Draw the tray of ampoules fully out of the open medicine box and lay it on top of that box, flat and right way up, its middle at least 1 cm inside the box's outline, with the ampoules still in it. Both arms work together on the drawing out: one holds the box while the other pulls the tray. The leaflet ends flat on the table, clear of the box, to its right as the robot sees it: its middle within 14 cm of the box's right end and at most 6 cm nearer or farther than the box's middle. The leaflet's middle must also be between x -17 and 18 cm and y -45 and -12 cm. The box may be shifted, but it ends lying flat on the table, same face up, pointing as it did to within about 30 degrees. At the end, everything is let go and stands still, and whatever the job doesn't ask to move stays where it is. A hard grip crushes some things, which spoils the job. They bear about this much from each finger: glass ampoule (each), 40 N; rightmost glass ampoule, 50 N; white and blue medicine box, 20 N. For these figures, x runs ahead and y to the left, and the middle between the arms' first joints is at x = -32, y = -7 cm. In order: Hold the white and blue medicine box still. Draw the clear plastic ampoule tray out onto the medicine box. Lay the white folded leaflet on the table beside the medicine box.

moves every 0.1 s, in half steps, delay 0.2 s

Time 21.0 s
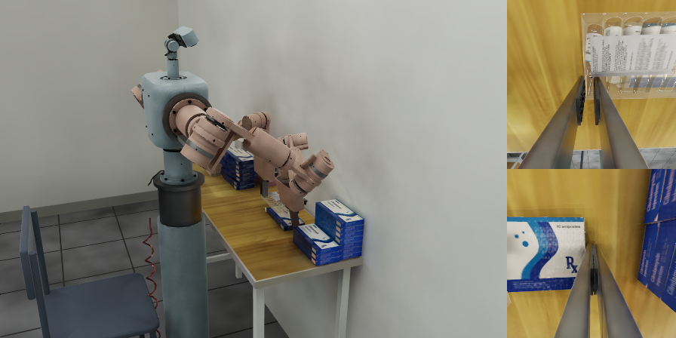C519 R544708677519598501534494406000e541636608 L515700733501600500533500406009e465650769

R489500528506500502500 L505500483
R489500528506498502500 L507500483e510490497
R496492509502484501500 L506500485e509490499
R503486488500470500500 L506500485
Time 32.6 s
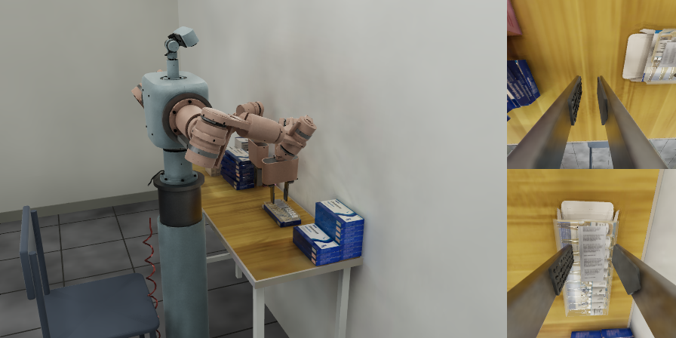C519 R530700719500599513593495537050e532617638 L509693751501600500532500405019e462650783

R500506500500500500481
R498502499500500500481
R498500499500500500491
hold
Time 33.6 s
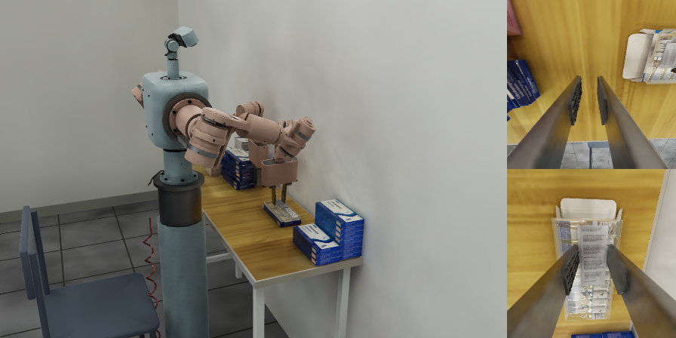C519 R529699719500599512593495537035e532617638 L509693751501600500532500405019e462650783

R502474501
R502480501
R500492500
hold
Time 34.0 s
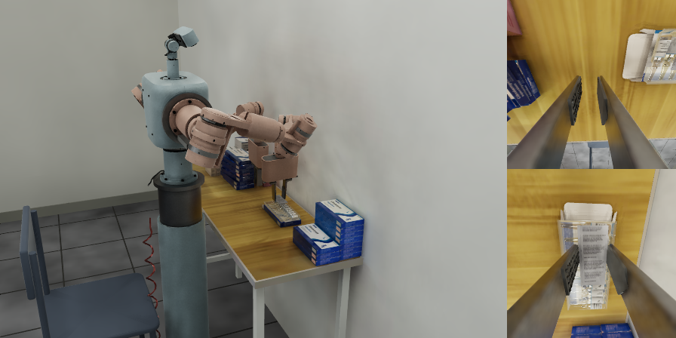C519 R530695719500599513593495537035e533615638 L509693751501600500532500405019e462650783

hold
hold
R500500496e501502498
R496502483500498504500e506516485
R495506464499496508500e514534467
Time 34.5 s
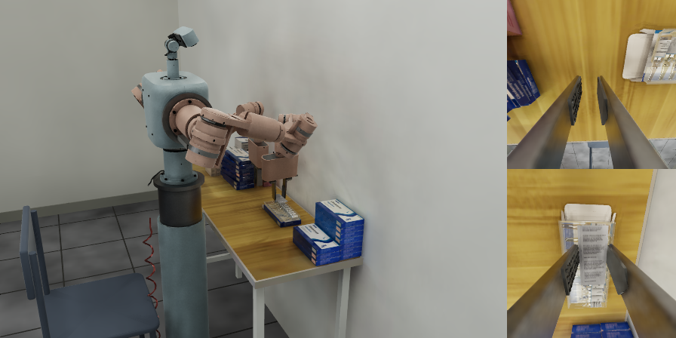C519 R530695719500599513593495537035e534616637 L509693751501600500532500405019e462650783

R499508444499496508500e519550447
R506508427501496507500e522564431
R516510414502498505500e521572416
R527512401e516572407
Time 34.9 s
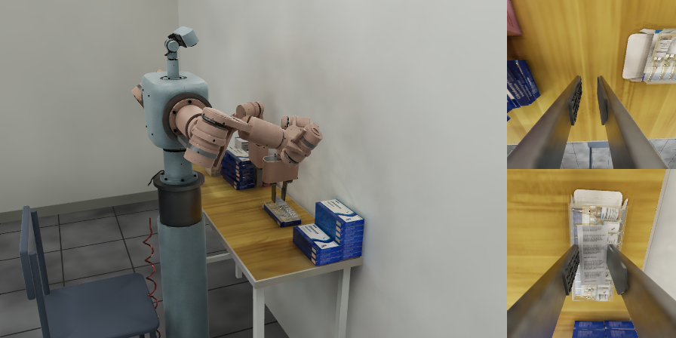C519 R529695709495599513591500540035e536624628 L509693751501600500532500405019e462650783

R536510391e511570405
R540510387501504498500e503566402
R541512389500506494500e499556407
R537512398497506492500e496544420
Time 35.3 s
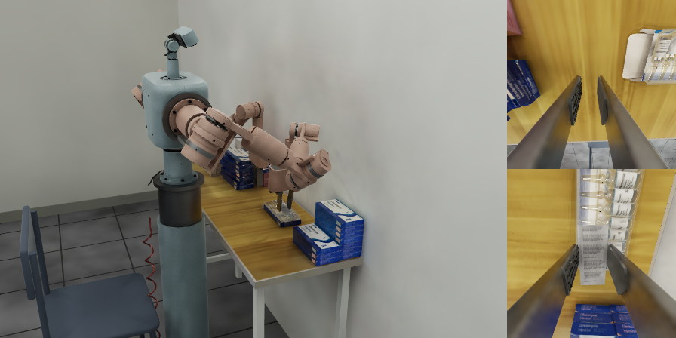C519 R535696688494599514592499540035e539637611 L509693751501600500532500405019e462650783

R529508419497506492500e494532441
R516504450498504495500e495518464
R506502479e498508484
R502500494
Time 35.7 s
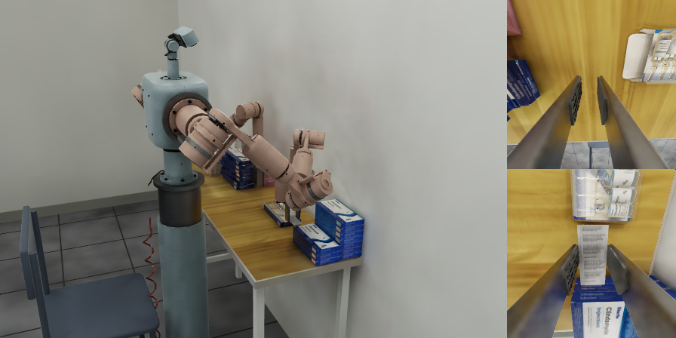C519 R541698672500599512593495537035e538644599 L509693751501600500532500405019e462650783

hold
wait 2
R500512500
R500522500
R500526500
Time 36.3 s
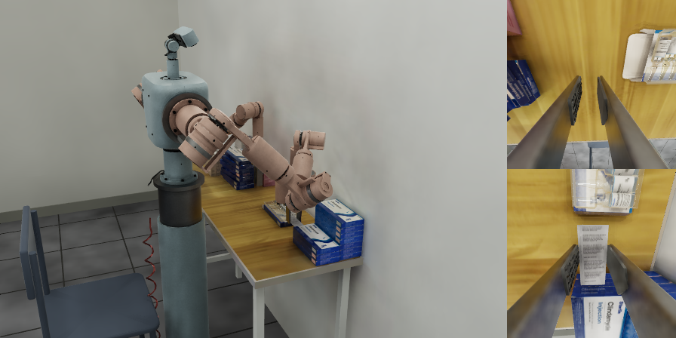C519 R541698671500599512593495537035e538645597 L509693751501600500532500405019e462650783

R500528500
R500528500
R498528499
R498526499
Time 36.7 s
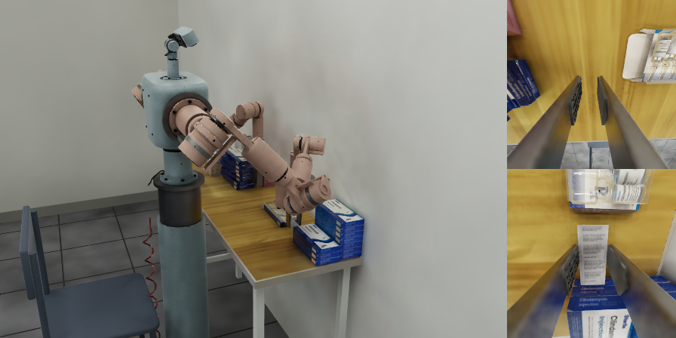C519 R541704672500599513593495537035e536647596 L509693751501600500532500405019e462650783

R498524499
R500520500
R500516500
R500508500500500500516
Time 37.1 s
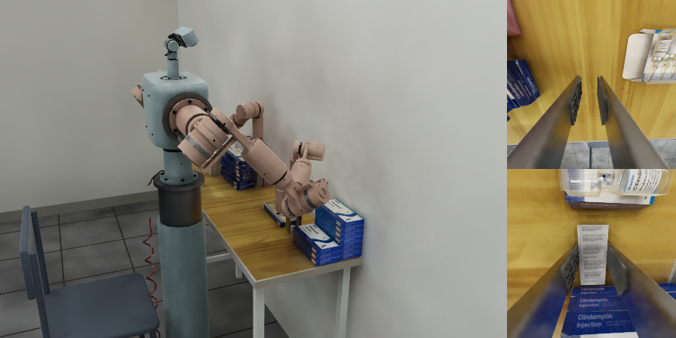C519 R541708672500599513593495537035e535649595 L509693751501600500532500405019e462650783

R500502500500500500516
R500500500500500500507
hold
hold
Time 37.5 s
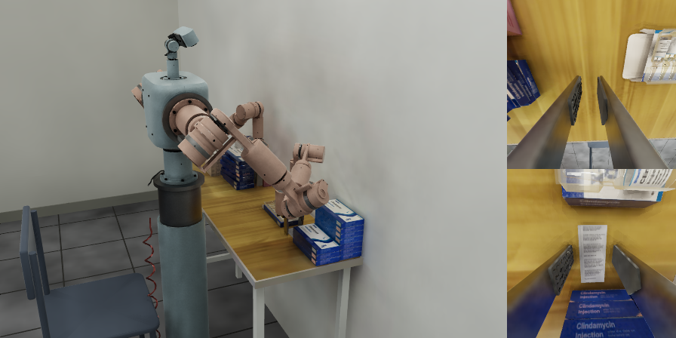C519 R541709672500599513593495537050e535649595 L509693751501600500532500405019e462650783

hold
R499488502
R499476502
R498470504
R500474504
R500474504
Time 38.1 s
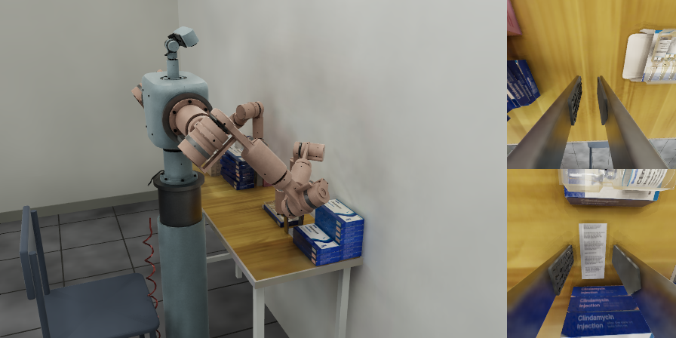C519 R541707671500599512593495537050e535648596 L509693751501600500532500405019e462650783

R498472504
R498470504
R498474504e516482504
R500472504e516480504
